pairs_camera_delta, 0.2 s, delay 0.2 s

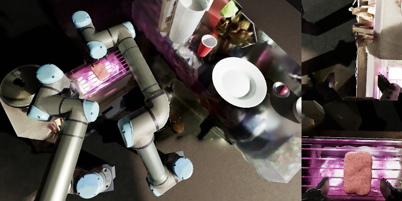R -313 -233 904, -8 34 94, -77 57 -28, 87. L -384 15 808, -8 35 93, -63 -75 22, 79. Camera 1097, 8 -34 -94

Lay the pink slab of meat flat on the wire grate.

R: position x=+3 y=+0 z=-4 grip=+1 | L: grip=+1
